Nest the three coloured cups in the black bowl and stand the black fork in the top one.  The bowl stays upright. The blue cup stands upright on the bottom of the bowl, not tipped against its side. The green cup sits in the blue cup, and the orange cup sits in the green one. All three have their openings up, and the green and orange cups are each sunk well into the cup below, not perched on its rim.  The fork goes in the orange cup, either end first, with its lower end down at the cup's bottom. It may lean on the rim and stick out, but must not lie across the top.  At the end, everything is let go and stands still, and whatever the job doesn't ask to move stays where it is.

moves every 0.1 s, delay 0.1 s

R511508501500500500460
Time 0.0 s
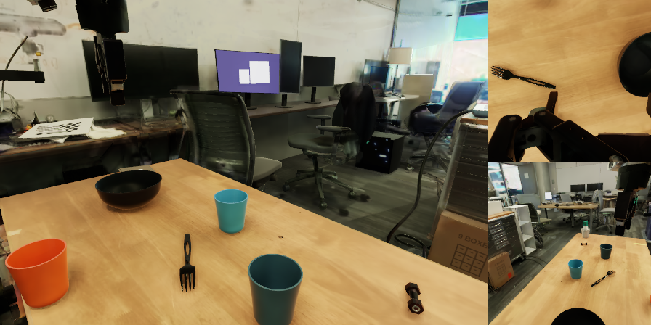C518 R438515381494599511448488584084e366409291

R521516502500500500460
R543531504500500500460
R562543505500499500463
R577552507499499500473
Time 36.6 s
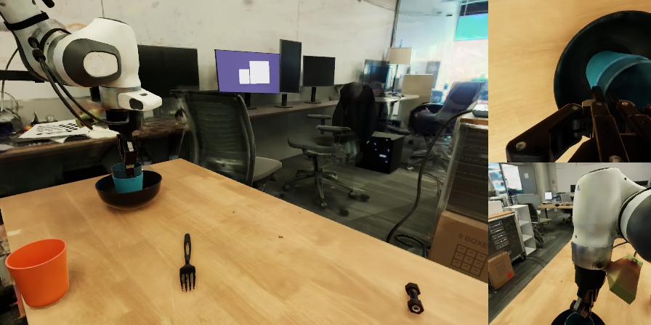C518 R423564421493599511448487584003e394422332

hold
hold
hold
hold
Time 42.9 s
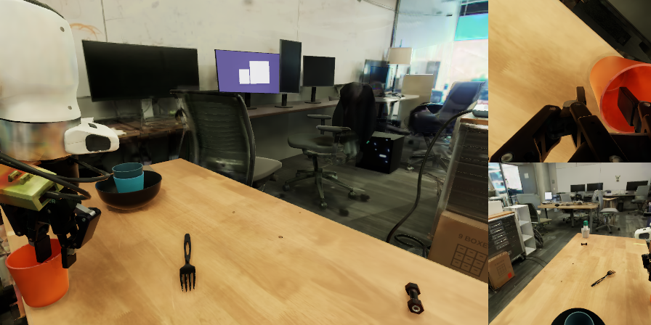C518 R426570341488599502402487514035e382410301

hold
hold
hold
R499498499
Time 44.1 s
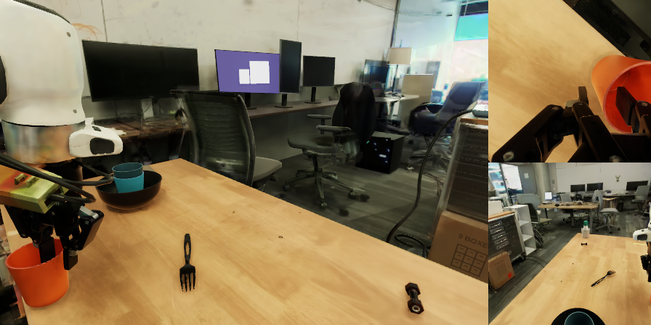C518 R427571341487599502402487514027e383410303

R498499499500500500479
R498499499500500500488
hold
hold
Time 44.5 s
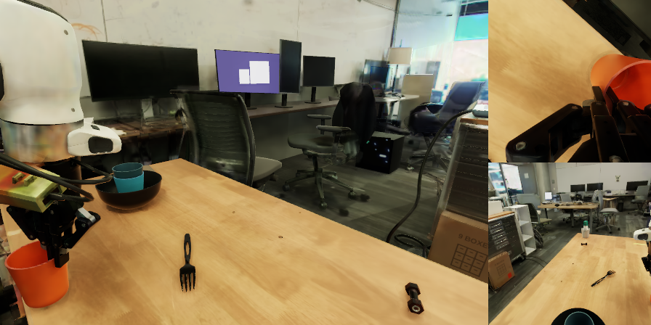C518 R427570341487599502402487514003e383410302

hold
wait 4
R501492505
R501483510
R501470531
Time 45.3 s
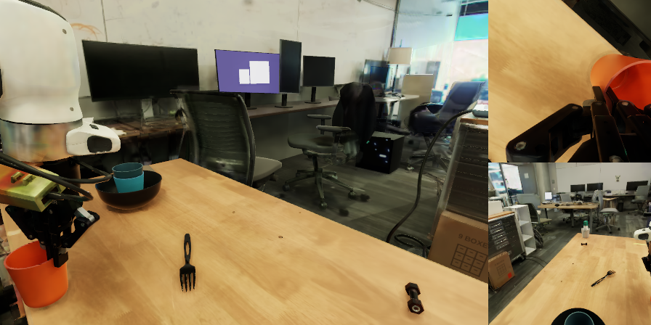C518 R427570341488599503402488513003e381410301

R500459550
R500453570
R500453580
R500458585
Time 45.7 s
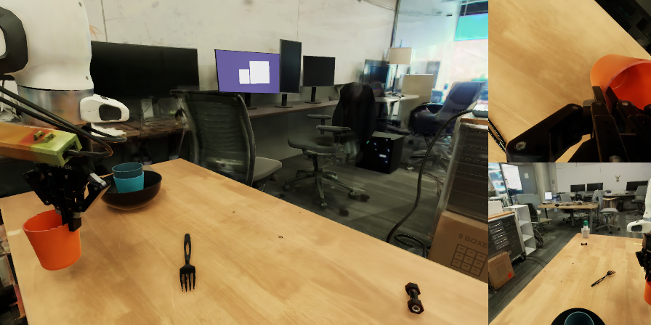C518 R427559355489599504401489513003e376409298

R500463587497501502498
R501469588497501503498
R502475590496501503498
R503481592496502504498
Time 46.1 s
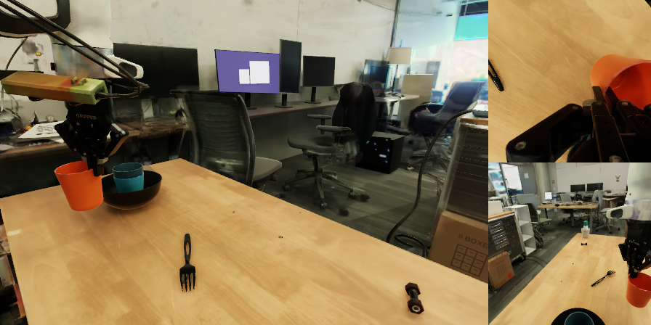C518 R427545379491599506401490512003e375409301

R504485594495502504498
R504490594495501504498
R504494593495501504498
R503502582496501504498
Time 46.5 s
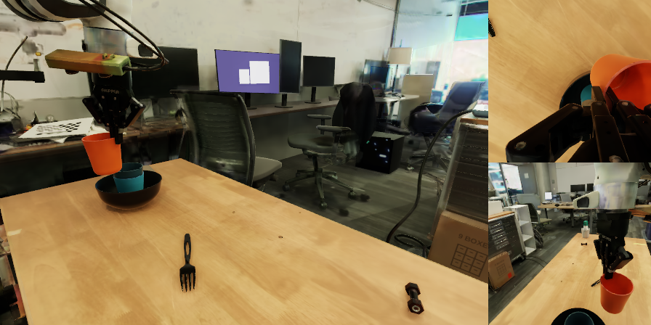C518 R427537405491599506401490512003e381411312

R503508572496502504498
R502516552496502504498
R502519536495501504498
R500518521495501503498
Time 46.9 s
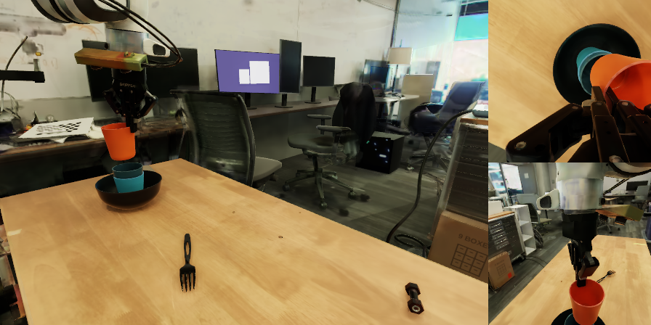C518 R428536423490599506401489513003e388416323

R499514513496501503498
R498510508496501502498
R497507506496501502498
R496506505497501502498
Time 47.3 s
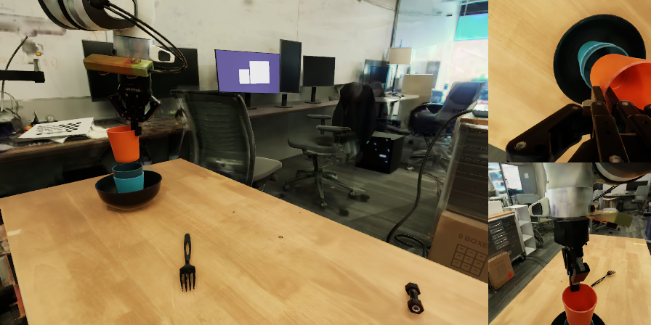C518 R429538426489599505401489513003e390418327

R496507505497501502498
R496507505497501502498
R498506504
R499504503
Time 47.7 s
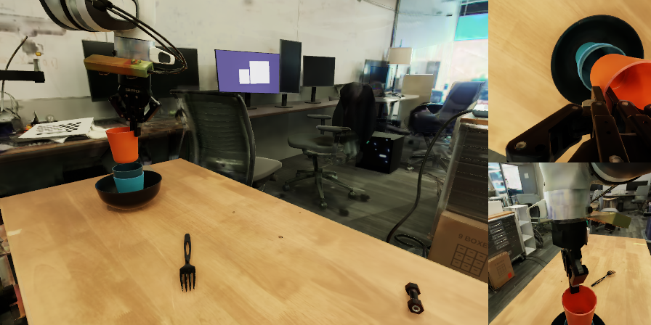C518 R428539427488599502402488514003e391419328

R500501502
R500499500
R500498499
R500498498
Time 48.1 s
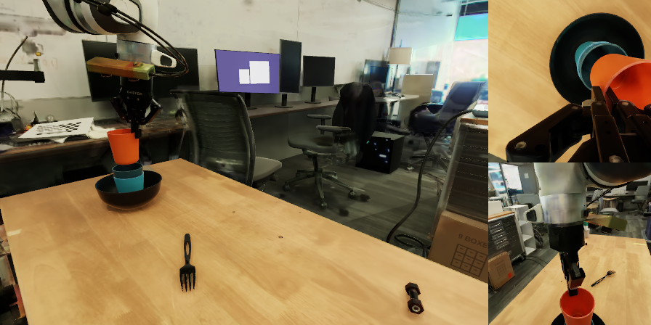C518 R428540428487599501402487514003e392420330

R500499498
R500499498
R499499498
R499499498
R499499498
R499499498
R500508498
R501518498
R501529498
R502539500
R503542502
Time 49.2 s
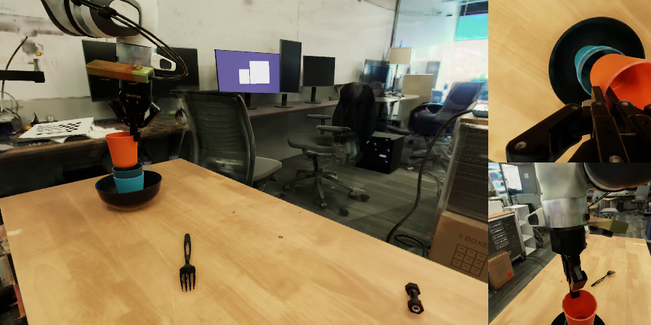C518 R427543426487599500402487514003e392421330

R504541504
R505536504
R505530504
R505524504
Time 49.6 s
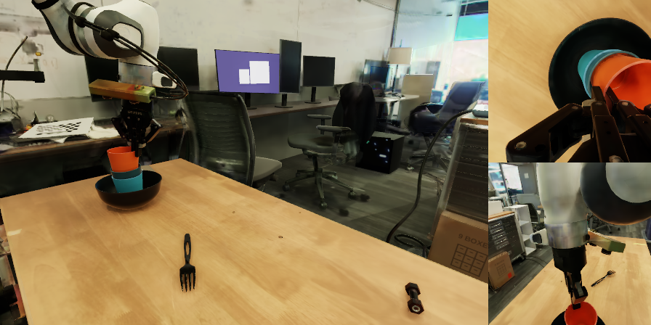C518 R427553426486599500402487514003e395424334

R505519503
R505514503
R505510503
R505508503
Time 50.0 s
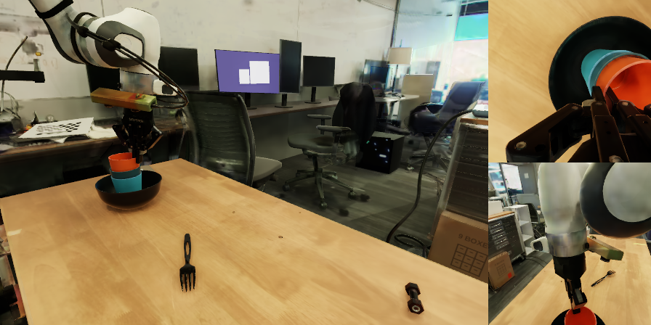C518 R427557426486599500402487514003e396425336

R505507503
R505507503
R505507503
R504507501
R503505500
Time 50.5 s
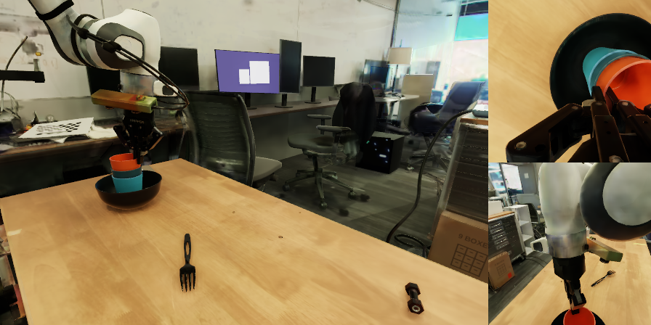C518 R427558427487599501402487515003e396426336

R502503500
hold
hold
hold
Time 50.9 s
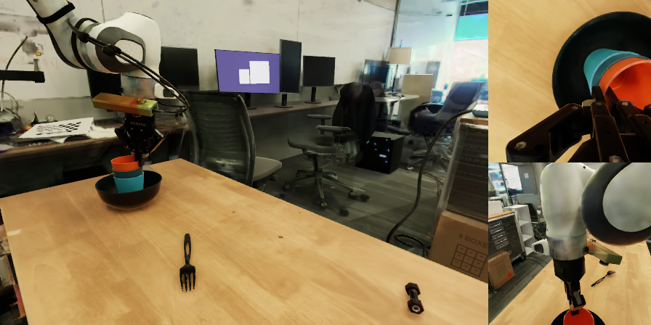C518 R428559427487599502402487515003e397426337

hold
hold
R500499500500499500524
R500499500500500500524
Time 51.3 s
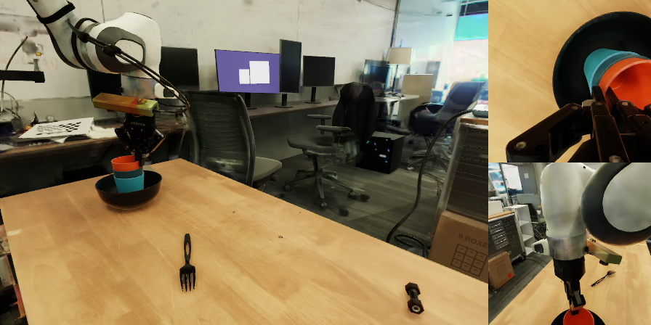C518 R428559427488599502402487514004e397426337

R500499500500500500521
R499499500500500500512
hold
hold
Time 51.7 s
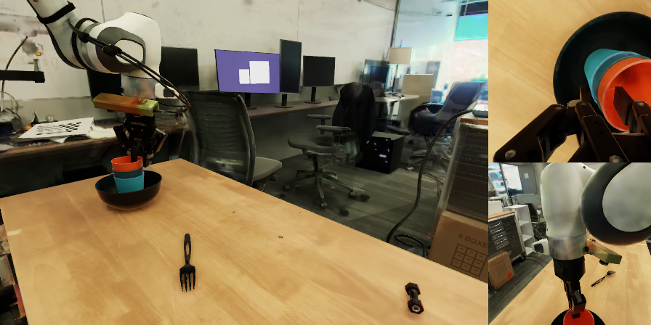C518 R428559427488599502402487514027e397426336

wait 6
R500491499
R501484498
R508475488
R515468476
R527478454499496500500
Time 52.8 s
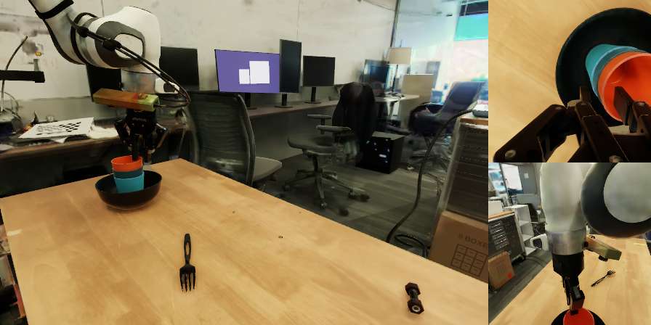C518 R430555428489599503402489514027e396425335

R537490436498492499500
R543509425498488498500
R545523421498485497500
R546535425499483495500
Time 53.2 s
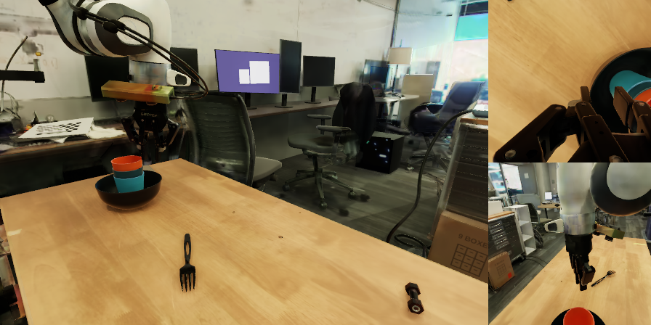C518 R442552412491600501401491506027e396421328

R545541428500481494500
R542545433500482494500
R541548438500483495500
R536547448500487497500
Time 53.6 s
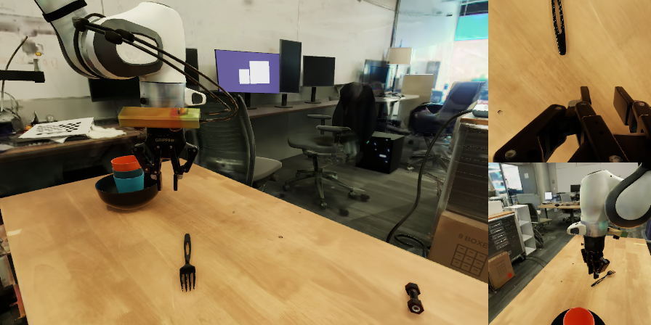C518 R457563390497600500401497489027e401421324

R532545457501491498500
R523537471501495499500
R516530482501497500500
R508520492
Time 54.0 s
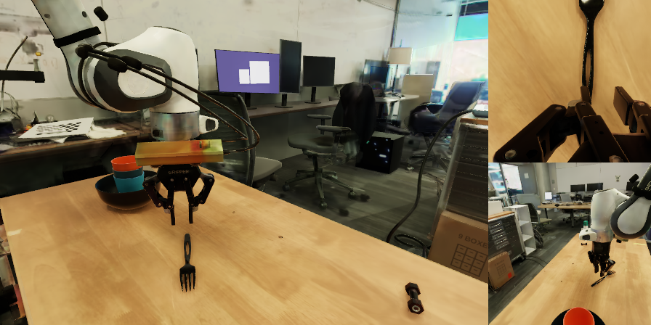C518 R467574377500600500402500481027e407424323

R504512499
R503507502
R503505502
R503505502
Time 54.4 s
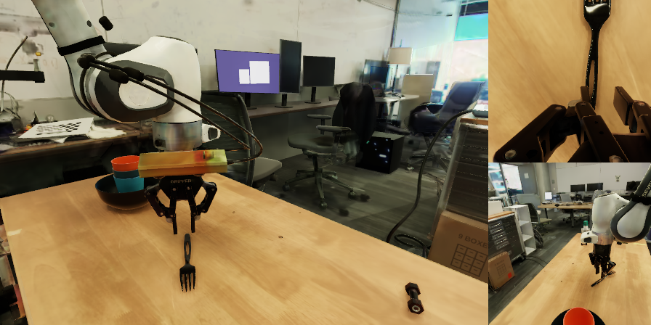C518 R468577375500600500402500480027e410426324

R503505502
R503505502
R502505502
R502504502
R501502502
R501500502
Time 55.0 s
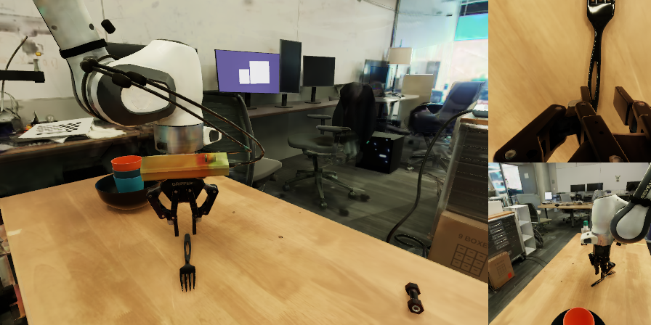C518 R468578375500600500402500479027e411426324

hold
hold
hold
hold
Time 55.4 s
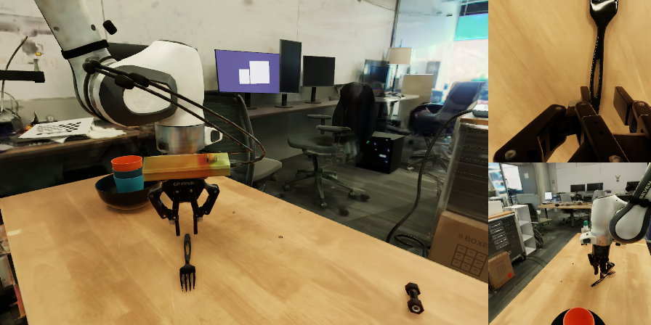C518 R469578376500600501402500479027e411427324

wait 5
R499508499
R499516499499501500500
R499523499
R501527500
R503525501
R505521502
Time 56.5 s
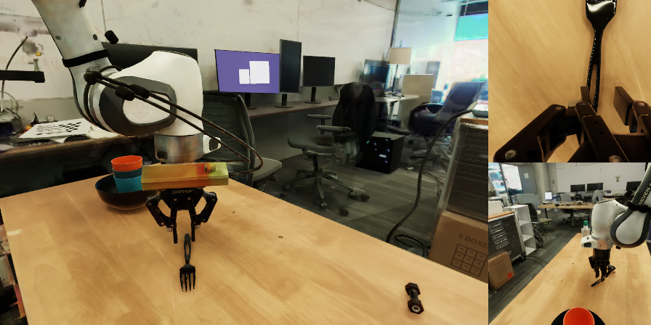C518 R467583375499600500402499478027e413429326

R506514502
R506508502
R505504502
R505502501
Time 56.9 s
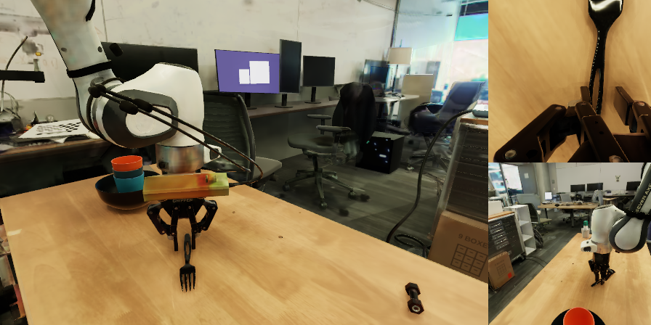C518 R467587375498600500402498478027e416432327

R504502501
R502502501
R500502501
R499501501
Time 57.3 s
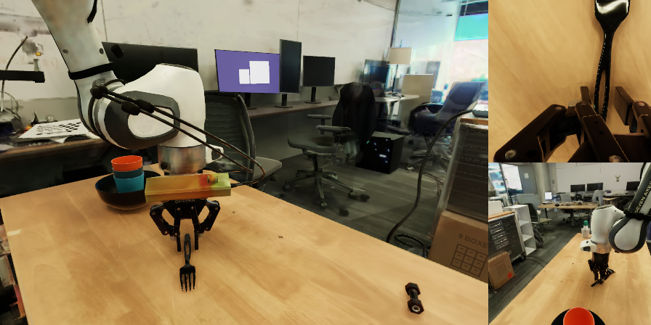C518 R469587375500600500402500480027e416432328

hold
hold
hold
hold
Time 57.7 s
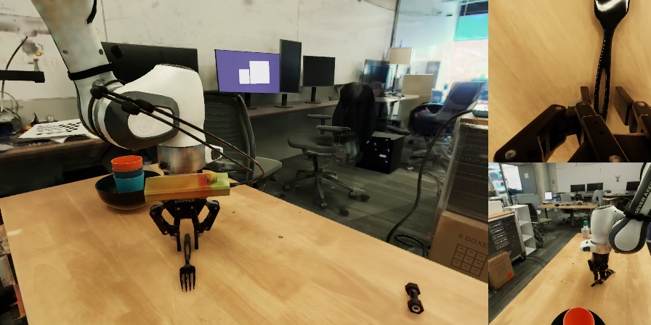C518 R469587376500600500402500480027e416432328

R499501500500500500474
R499501500500500500474
R499501499500500500477
R499499498500500500486
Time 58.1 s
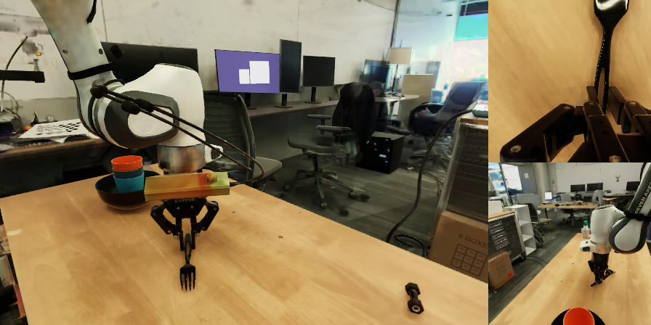C518 R469587376500600500402500480014e415432328

R499498498500500500486
R499498498500500500486
R499498498
R499498498
R499498498
R499498498
R498491499
R497483500
R490462507503499501490
R482441514505498503490
R467424523513494508490
R456414529520490512490
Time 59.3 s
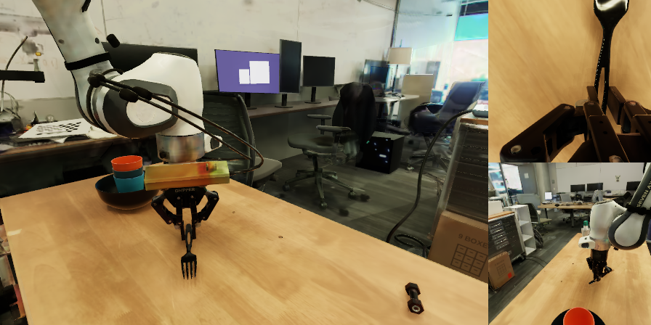C518 R468580380500600503402501480014e412428325

R450413530527485515490
R448416529531482516490
R446422531534480516490
R445426536537479516490
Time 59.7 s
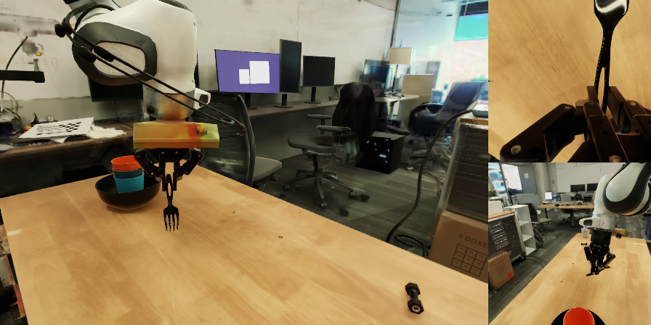C518 R455557392484595528405493469014e402418314

R444429541538479516490
R443430545539480516490
R444431550538481515490
R445432555538482514490
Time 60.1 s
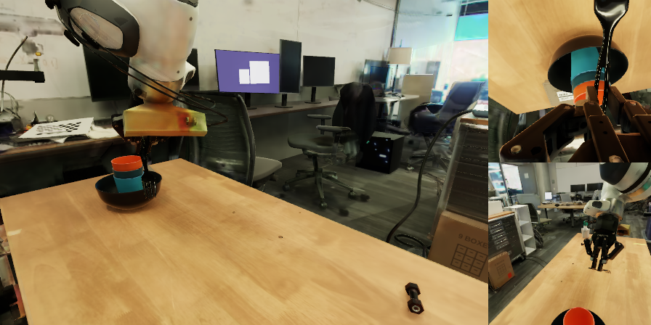C518 R439539403460575553415490449014e395414310

R447439555532486510490
R450445554527489508490
R458463546519492504490
R465478540513495502490
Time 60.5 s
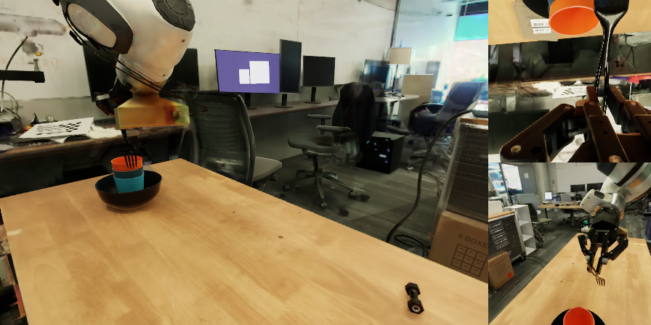C518 R423525417444554564423495437014e394414310

R477489528509497501490
R488496519507498500490
R497498513506500499490
R501497511506500499490
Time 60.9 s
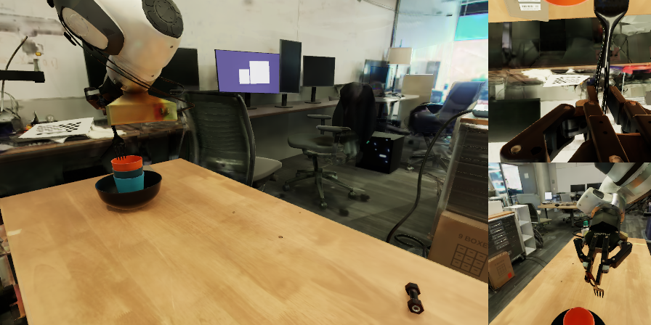C518 R415523422441550563425496434014e393414312

R502495511506500499490
R502493511506500499490
R502492511506501499490
R502492511506501498490
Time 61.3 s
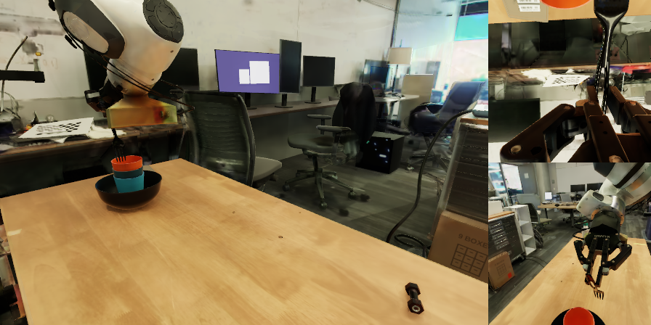C518 R415524423441549564425496434014e394414312

R501493509505500499490
R500496506503500499490
R501498503
hold
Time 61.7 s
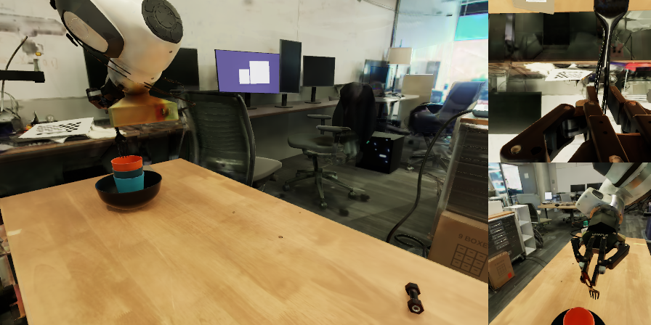C518 R415522425441547566425500434014e394414312

hold
hold
hold
hold
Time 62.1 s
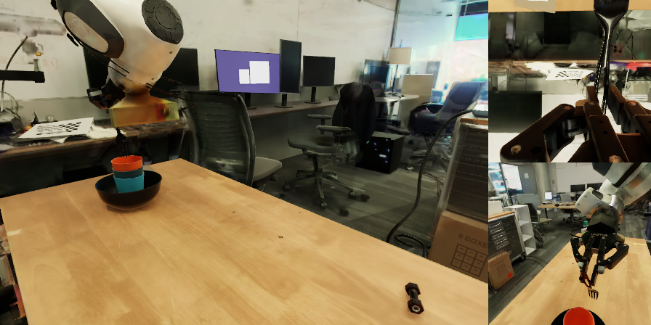C518 R416522425442547566425500434014e394415312

hold
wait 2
R495497510
R490495520
R485495532
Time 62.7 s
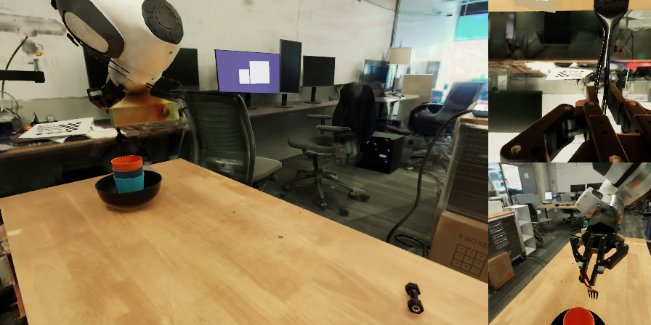C518 R415522426442546567425500434014e394415312

R481496541
R484501536
R488506528
R495506517498501502490
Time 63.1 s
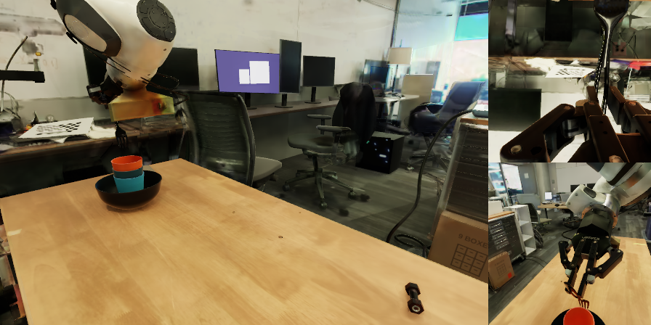C518 R410521435442547567426502433014e396416315

R499505509498501502490
R501503505498501502490
R500501503
R500501502
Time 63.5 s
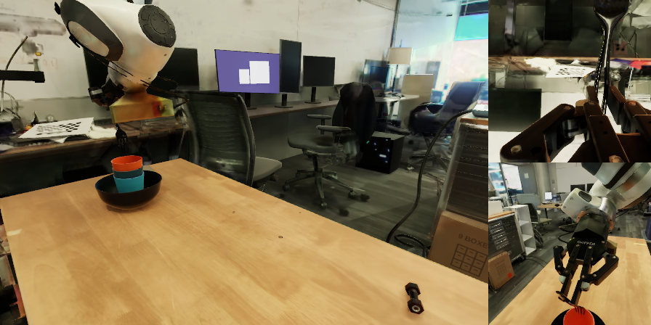C518 R409522438441546567426502433014e398417316

R499501502
R499501502
hold
hold
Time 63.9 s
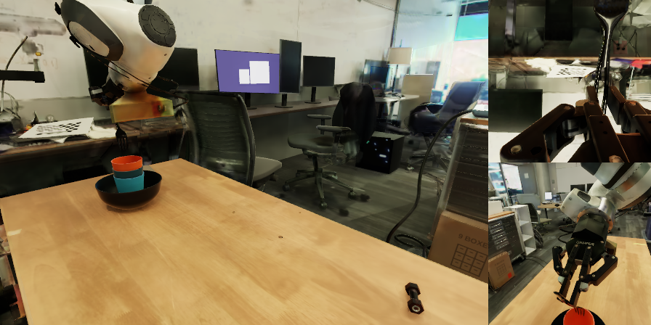C518 R409522439441546567425501434014e398417316

hold
R501501498
R501501498
hold
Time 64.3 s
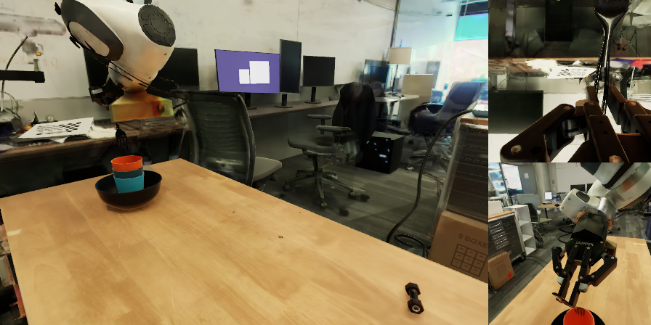C518 R409522439442546567425500434014e398417317

hold
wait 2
R500511498
R501521497
R503536495
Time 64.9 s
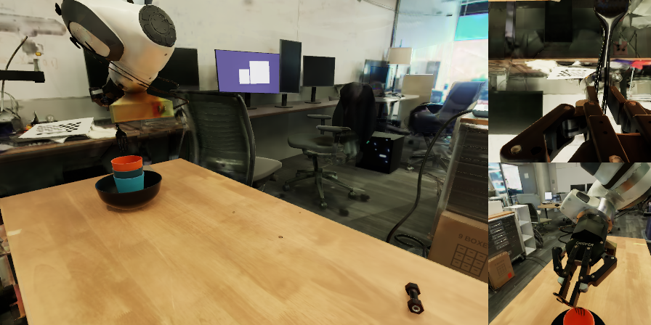C518 R409523439441547566425499434014e399418317

R505547494
R505549494
R505548494
R504540497
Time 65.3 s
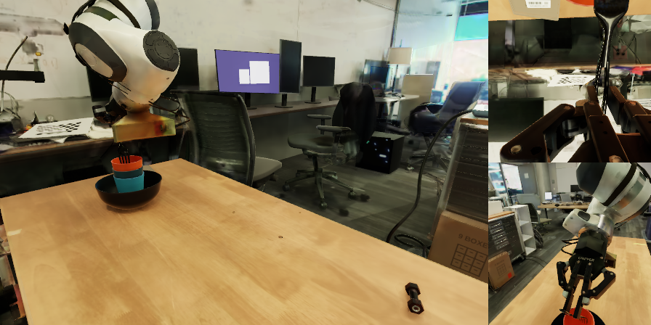C518 R411535436441547566425497434014e405421320

R504532499503499498490
R504523501503499498490
R504516502503499498490
R503509502502499498490
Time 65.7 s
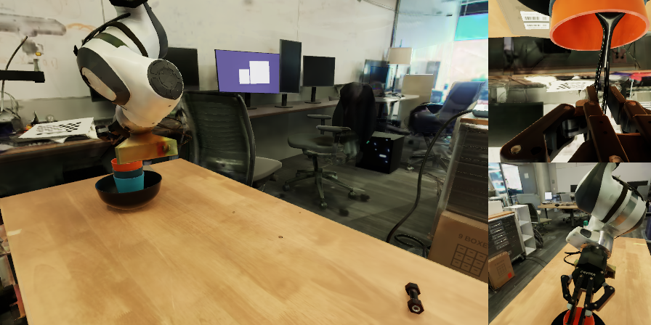C518 R411545435441547566425497434014e411426322

R502504502502500498490
R502502502502499497490
R501500502502499497490
R501500501502499497490
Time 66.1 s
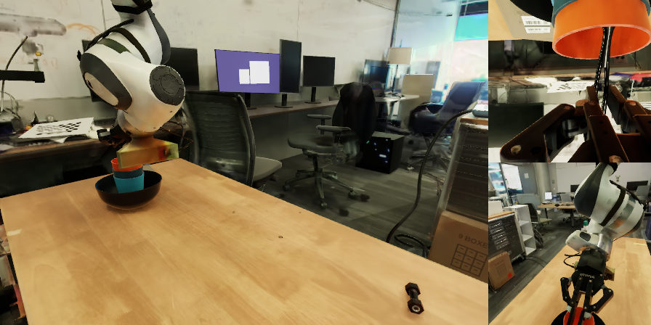C518 R412546435441547566425497434014e413427323

R501500501502499498490
hold
hold
hold
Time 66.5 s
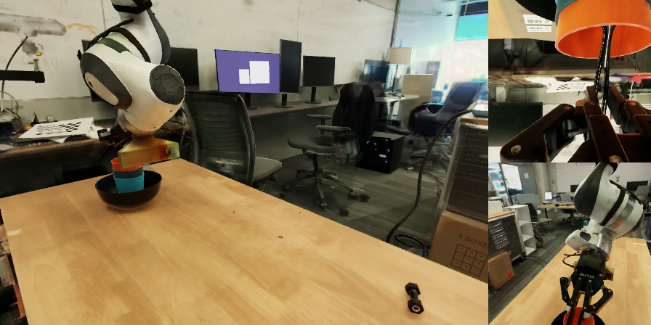C518 R412546436441547566425499434014e413427323

hold
hold
hold
R500500500500501500536
